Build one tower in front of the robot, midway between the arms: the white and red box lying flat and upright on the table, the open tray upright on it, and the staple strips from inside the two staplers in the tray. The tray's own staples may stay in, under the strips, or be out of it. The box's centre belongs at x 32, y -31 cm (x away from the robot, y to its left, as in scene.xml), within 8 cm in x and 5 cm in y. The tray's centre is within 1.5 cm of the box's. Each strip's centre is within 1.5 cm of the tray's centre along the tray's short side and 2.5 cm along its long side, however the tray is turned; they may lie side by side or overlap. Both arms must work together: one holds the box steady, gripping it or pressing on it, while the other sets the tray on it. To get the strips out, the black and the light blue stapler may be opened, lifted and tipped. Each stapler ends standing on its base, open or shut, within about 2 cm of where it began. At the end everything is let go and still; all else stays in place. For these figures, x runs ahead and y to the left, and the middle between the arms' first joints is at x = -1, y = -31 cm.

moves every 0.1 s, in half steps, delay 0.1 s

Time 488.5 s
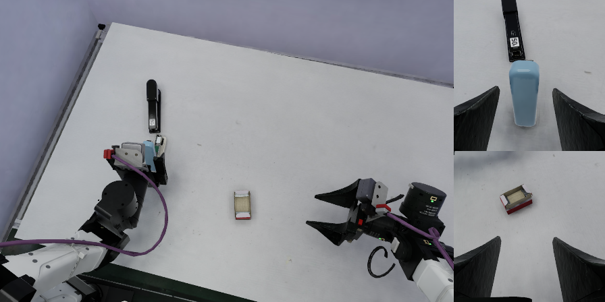C569 R549663277409517538541516590066 L453674314510522597599499490064

L514474516507504496500
L514474516507504496500
L514474516507504496500
L511476514507502496500
L506486509
L501494504
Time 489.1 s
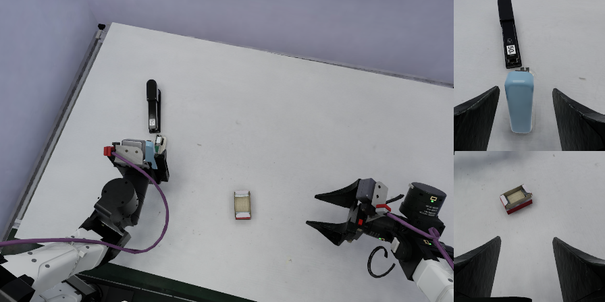C569 R549663277409517538541516590066 L454671316512520597599497489064

hold
hold
hold
hold
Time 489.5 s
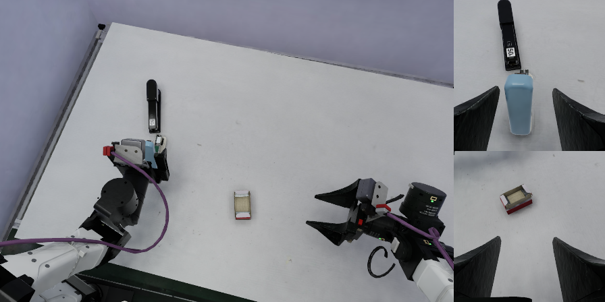C569 R549663277409517538541516590066 L454670316512519597599497489064

hold
hold
hold
hold
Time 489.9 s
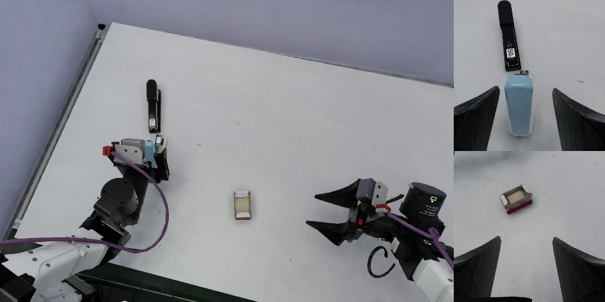C569 R549663277409517538541516590066 L454670316512519598599497489064

hold
L496510493497502503500
L486528483493502508500
L483536477491502508500
L483536477491502508500
L488530480491502506500
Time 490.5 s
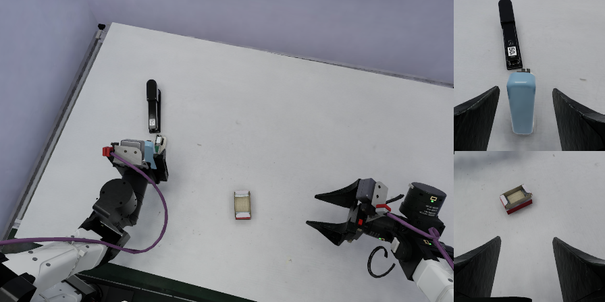C569 R549663277409517538541516590066 L453672315512520597599498488064

L493520487495500503500
L494516489
L493516487
L493516487
L494516489
L493516487
L493516487
L493516487
L493516487
L493516487
L493516487
L493516487
L493516487
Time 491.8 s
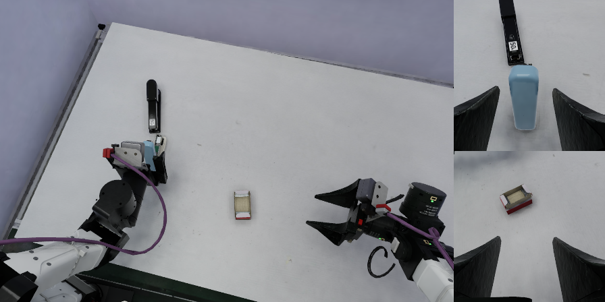C569 R549663277409517538541516590066 L453673315512521597599499488064

L494514489
L497508495
hold
hold
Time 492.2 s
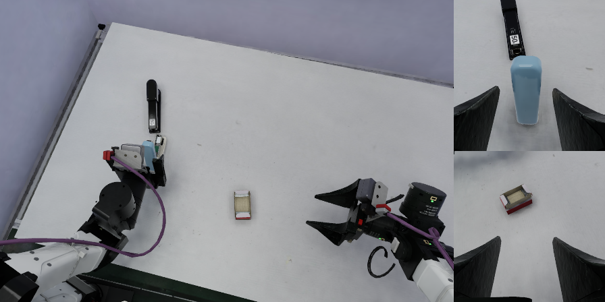C569 R549663277409517538541516590066 L452675314512523597599499488064

hold
L500500498500500500460
L502500498500500500460
L502500498500500500460
L502500498500500500472
